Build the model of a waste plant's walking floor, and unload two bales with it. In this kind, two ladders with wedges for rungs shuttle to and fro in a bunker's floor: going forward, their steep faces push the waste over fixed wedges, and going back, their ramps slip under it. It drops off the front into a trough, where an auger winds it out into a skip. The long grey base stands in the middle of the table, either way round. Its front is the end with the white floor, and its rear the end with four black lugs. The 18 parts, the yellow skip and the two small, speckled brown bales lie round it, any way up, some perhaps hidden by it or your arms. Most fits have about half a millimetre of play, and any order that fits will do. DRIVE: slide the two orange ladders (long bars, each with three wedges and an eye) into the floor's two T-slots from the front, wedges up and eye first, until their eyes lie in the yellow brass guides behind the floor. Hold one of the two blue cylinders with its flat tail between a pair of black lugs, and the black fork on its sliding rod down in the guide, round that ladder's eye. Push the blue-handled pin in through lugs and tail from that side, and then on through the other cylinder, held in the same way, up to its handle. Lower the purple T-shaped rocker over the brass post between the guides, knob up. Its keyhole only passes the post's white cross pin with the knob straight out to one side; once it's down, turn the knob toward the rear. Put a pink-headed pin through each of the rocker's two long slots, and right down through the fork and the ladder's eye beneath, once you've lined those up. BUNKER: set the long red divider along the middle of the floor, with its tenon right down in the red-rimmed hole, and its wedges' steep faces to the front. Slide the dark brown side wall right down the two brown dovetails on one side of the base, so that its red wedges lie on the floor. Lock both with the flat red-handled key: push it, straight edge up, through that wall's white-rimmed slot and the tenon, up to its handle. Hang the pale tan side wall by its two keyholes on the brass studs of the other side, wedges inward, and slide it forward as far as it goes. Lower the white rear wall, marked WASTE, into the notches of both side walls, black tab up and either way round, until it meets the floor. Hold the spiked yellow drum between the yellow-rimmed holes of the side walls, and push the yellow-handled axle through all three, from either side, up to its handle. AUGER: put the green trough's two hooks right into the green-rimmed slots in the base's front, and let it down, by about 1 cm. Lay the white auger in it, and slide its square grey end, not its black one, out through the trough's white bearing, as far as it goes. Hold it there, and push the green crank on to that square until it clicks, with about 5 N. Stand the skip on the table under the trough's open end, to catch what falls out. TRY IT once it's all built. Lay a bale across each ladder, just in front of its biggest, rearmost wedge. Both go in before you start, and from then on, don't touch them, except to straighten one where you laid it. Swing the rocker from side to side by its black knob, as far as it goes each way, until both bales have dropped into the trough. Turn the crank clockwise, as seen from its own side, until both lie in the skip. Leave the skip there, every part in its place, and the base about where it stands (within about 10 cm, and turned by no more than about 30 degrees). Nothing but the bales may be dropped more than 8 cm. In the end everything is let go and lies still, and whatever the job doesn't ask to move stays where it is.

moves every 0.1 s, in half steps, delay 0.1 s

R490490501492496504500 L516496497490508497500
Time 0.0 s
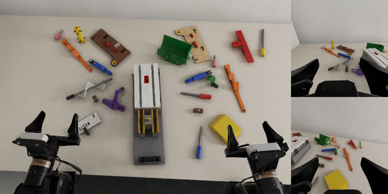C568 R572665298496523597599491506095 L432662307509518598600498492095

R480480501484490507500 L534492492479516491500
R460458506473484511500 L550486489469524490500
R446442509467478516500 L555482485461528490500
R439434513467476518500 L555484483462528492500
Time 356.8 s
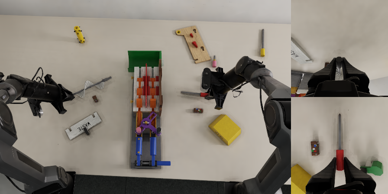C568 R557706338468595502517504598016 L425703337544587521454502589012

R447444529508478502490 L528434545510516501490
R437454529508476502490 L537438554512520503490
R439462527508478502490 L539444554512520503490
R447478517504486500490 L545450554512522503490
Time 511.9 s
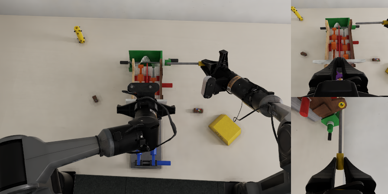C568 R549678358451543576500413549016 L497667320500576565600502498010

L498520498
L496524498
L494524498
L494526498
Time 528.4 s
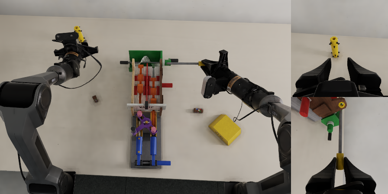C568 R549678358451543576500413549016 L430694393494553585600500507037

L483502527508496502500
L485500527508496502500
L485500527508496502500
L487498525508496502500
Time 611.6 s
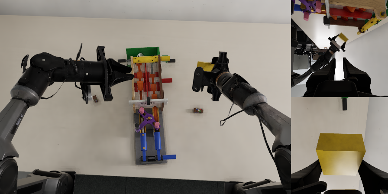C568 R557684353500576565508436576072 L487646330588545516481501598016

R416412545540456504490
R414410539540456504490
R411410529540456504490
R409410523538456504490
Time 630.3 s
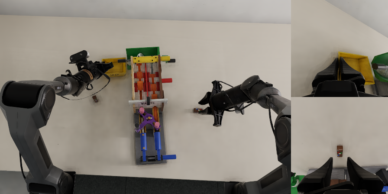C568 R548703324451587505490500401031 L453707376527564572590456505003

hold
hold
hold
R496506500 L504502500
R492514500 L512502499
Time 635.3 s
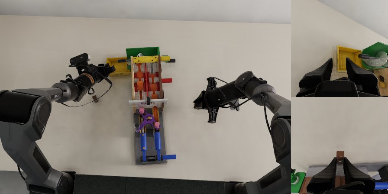C568 R543700327451587505490500400014 L455699367526564573591458504030

R457430518500492502490 L472472433501504526500
R455434516500492502490 L474480429499506526500
R451434515498492500490 L478486421497508528500
R447432515500492500490 L477490413496510530500
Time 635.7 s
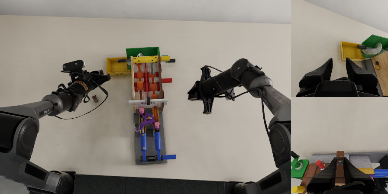C568 R536689332450587504494502400014 L450693357519565574595470502030

R460450508498494500490 L485498437495508522500
R460456506498494500490 L487504437493510520500
R452458505498494498490 L490508428493512520500
R442452509498494498490 L489510412491516523500
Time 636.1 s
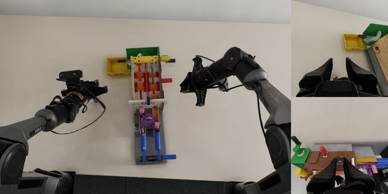C568 R528681335449586504497503400014 L447691346515568572598482497030

R456466504 L492512432493512516500
R452468501498496498490 L494520434491514517500
R442468499498494498490 L496526430489516517500
R432464502498494498490 L496532420487520521500
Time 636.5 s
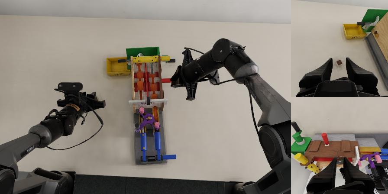C568 R519674337449586503500503400014 L446692334513571569599491491030

R452474499 L497526442489516515500
R458488494496496498490 L501528472493510510500
R460498492496494498490 L506530496494506506500
R458502494498494498490 L506532504494504506500
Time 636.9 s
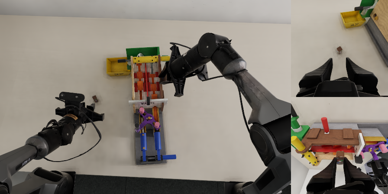C568 R509670338449586502502503400014 L445696326512575565599498484030

R460502492 L504532504494504504500
R474500493 L504524504
R486506495 L504516502
R496514496 L502510502
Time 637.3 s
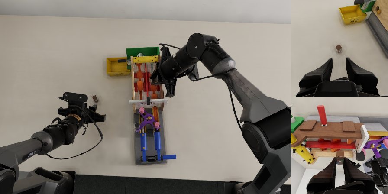C568 R503671337449586499505502400014 L446700327512576564598500482030

R498518498498498498490 L502508500
R500522496 L500510500
R500524496 L500510500
R500522496 L500506500
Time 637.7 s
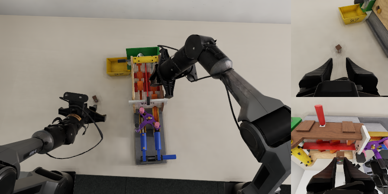C568 R502673337450586498505501400014 L446700327512576564598500481030

R498518496
R498514494
R500508494
R500506494
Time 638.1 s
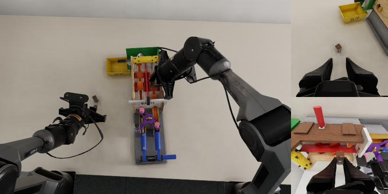C568 R502675337450587498506501400014 L446701326512577563598500481030

R500504496
R500504496
R500502496
hold
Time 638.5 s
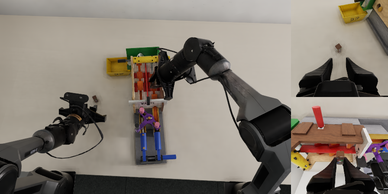C568 R502676336450587498506501400014 L446701326512577563598500481030

hold
hold
hold
R502508502500500496490 L523486515508488492500
R502516502 L548472528517478481500
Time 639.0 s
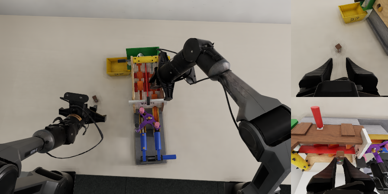C568 R502676336450587497506500400014 L446701326512577563598500482030

R502522504500500494490 L558468529521468479500
R504528506500500492490 L555468525521460479500
R504530504498500494490 L538484506517456487500
R504528502 L526500491514452495500
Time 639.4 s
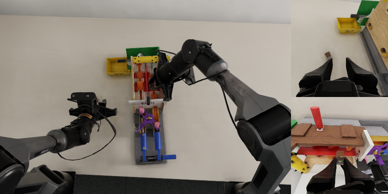C568 R502679336451587497506500400014 L455697330509569572599489498030

R504528502 L505512476514452507500
R504526502 L490518466515454515500
R502520502 L476516465519458519500
R500512502 L472512469521464519500
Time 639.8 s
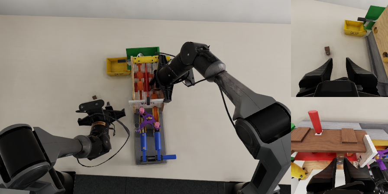C568 R502682336452588497506500400014 L457699327488562577598494521030

R500508502 L477506477519474515500
R502506500 L482504493513484509500
R502506500 L484506503508490506500
R502506500 L486508509506492504500
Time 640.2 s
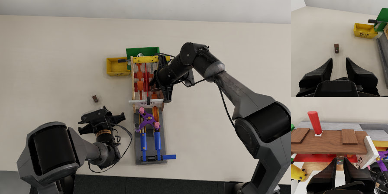C568 R502683336453588497506500400014 L453701324472553580594500533030

R500504500 L489508511506494502500
L491506513506496502500
L491506515504496502500
L495504510
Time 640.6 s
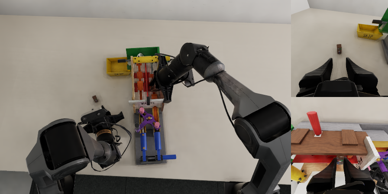C568 R502683336453588497506500400014 L451702325468551580593501536030

L498502506
hold
hold
hold
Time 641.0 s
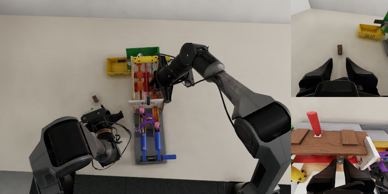C568 R502683336453588497506499400014 L451703326467550580593501537030

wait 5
R502504500 L497508514498498500500
R502508500 L491516526496498502500
R502508500 L493516524
R502512498 L495516520494500500500
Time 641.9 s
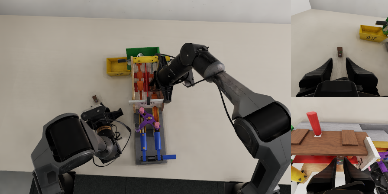C568 R502684336453588497506500400014 L450704328466550580592502539030

R502514498 L497518518494500500500
R502512498 L499516512
R502508500 L499516512
R502504500 L497516510
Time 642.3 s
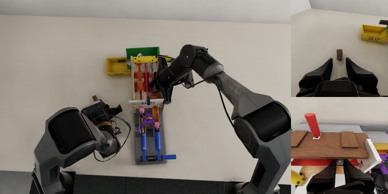C568 R502685336453588497506499400014 L449705332465550579592503539030

L497516512
L497516510
L499516510
L499516510
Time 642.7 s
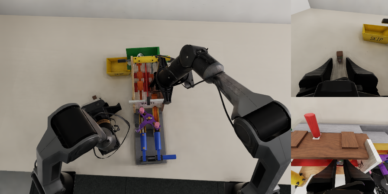C568 R502685336453588497506500400014 L448707334465550579592503539030

L498512508
L500510504
L502508500
L504506498
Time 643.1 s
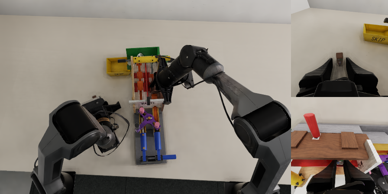C568 R502685336453588496506499400014 L447708336465550579592503539030

L502506496
L502506496
L502506496
L502504498
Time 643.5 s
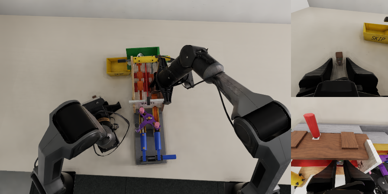C568 R502685336453588496506499400014 L447708336465551579592503539030

hold
hold
hold
hold
R500500500500500500514 L500500500500500500475
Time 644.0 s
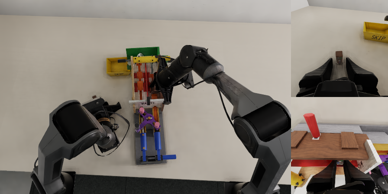C568 R502685336453588496506499400014 L447709335465552578592503539030

R500500500500500500507 L500500500500500500475
L500500500500500500487
L500500500500500500492
L500500500500500500492
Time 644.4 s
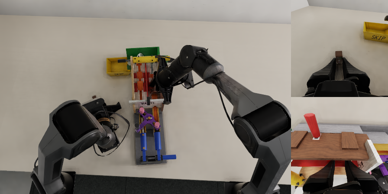C568 R502686336453588497506500400021 L447709335465552578592503539014

L500500500500500500492
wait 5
R504484500 L500484500
R508470500 L498468500
R510456501 L498454502
R514444503 L496448502
R519432509506498502500 L499438512504496492490
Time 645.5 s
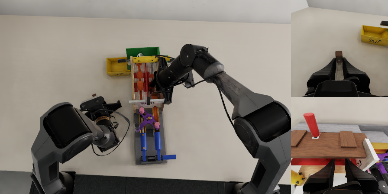C568 R503684335453588495507499400021 L448705336466552579592502538014

R521428513512496501500 L503430524507494484490
R521436519520486503500 L516426539510494471490
R521446523528478503500 L527426549510496465490
R519460519524478503500 L524444539508500472490
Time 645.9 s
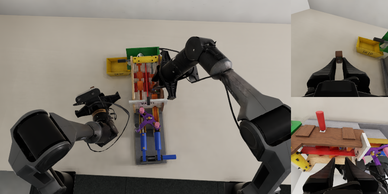C568 R505676337452588498511504401021 L449694340469552579591491541014

R517466519526476501500 L528446541508502470490
R515468521530472500500 L534444542510504465490
R513470519526476501500 L532448538510504471490
R513472521528476501500 L536444540512506469490
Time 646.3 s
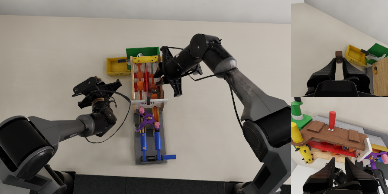C568 R507673339451587501525515404021 L454687347478554581587473541014

R513472525532474502500 L540438542512508465490
R511474521528478501500 L534446536510508469490
R513474525530478500500 L538442536510510467490
R513476525530476500500 L542436538512510463490
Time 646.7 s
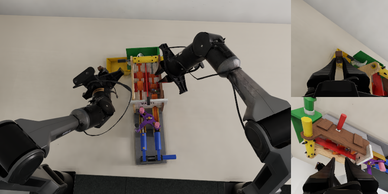C568 R508672341450587504538526411021 L459680353490553584582457537014

R511478523528480501500 L536442532510508469490
R511478523530478500500 L542438532510510467490
R511478523532476500500 L546432532508514466490
R511480521526480501500 L537442526508512472490
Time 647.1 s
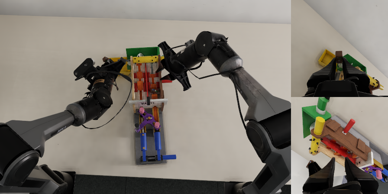C568 R509671343450586509550537421021 L465673358502550586574441532014

R513478523528478499500 L541436524506514468490
R515476525532476498500 L545430526504516464490
R511478521528482499500 L537442518503514472490
R513476523530478498500 L541440514500516470490
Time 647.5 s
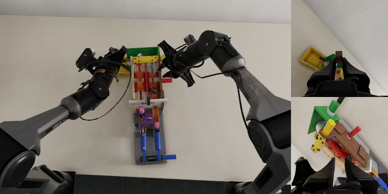C568 R511670346449585512560545434021 L472665363517547586564428527014

R515474523532476498500 L545438514496518466490
R517472527538470496500 L551434511490520460490
R520468529542470494500 L552436507486520459490
R515472521530480496500 L546452498478518463490
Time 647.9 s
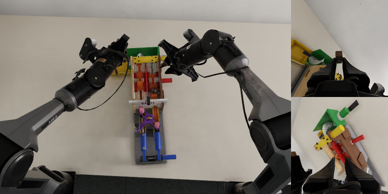C568 R512669348448584517570553452021 L480657366533547582551418526014

R511478515518490499500 L540464494472518467490
R507482510510498501500 L531482488465514474490
R504482508508500502500 L525496485459510478490
R504484508506502502500 L515512481453504484490
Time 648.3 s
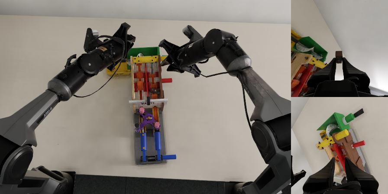C568 R513668350448583520574555462021 L486652365548551571537415536014

R504482508506502502500 L507520482453502486490
R504484506 L501524480451496491490
R502488504 L497526480452494493490
R502494504 L493528480452490495490
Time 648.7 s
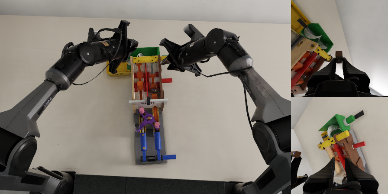C568 R514666350448582522573556462021 L488655362553564555531425558014

L489530479454488496490
L489532479454486498490
L489532479454484500490
L489530479454482500490
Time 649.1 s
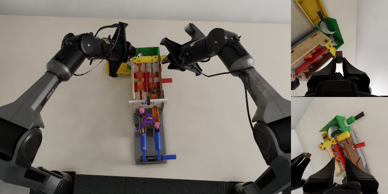C568 R514666351448582522573557463021 L486661359551576540524443578014

L489530477454480500490
L493530476456478500490
L497530476456478500490
L505528476456478500490
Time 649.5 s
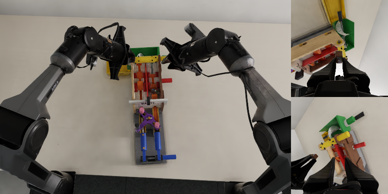C568 R514666351448582522573557463021 L485666355547585525514465592014

L513528473456478498490
L525526475460480494490
L531524476466484492490
L537518478472488492490
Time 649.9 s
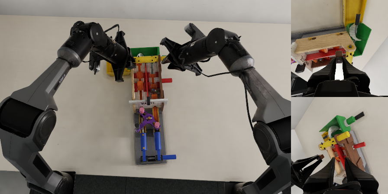C568 R514666351448582522573557463021 L486671352545589511501487599014

L529508482480494493490
L521508487488496495490
L517510489492500494490
L516512491496500494490
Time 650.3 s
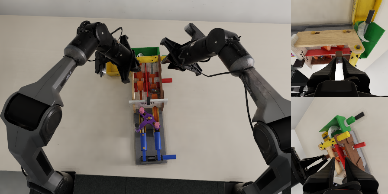C568 R514666351448582522573557463021 L490674351547588505496497600014

L516516491496500496490
L514518491496500496490
L514520493
L512516493
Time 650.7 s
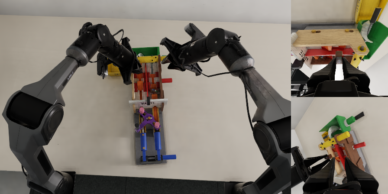C568 R514666351448582522573557463021 L491676350548588503495499600014

L510512493
L508506494
L506504496
L506502496
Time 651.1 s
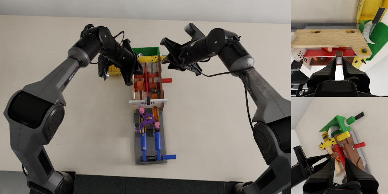C568 R514666351448582522573557463021 L492678350548587503494500600014

L506502496
L506502496
L504502496
hold
hold
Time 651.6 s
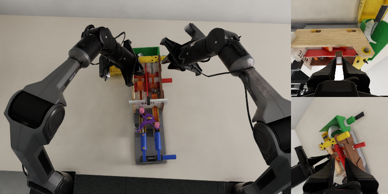C568 R514666351448582522573557463021 L492678349549587502495500600014

hold
hold
L500508500
L500516502
L500520502
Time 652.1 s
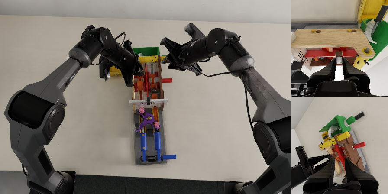C568 R514666351448582522573557463021 L492679349549587502495500600014

L500520502
L498520500
L498518500
L498518500
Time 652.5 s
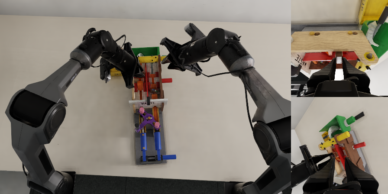C568 R514666351448582522573557463021 L493682349549587502495500600014

L500512502
L500508502
L498504502
hold
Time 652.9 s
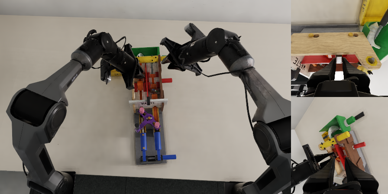C568 R514666351448582522573557463021 L493683349549587503495500600014

hold
L498508500
L498514500
L498518502
L498516502
L498510502
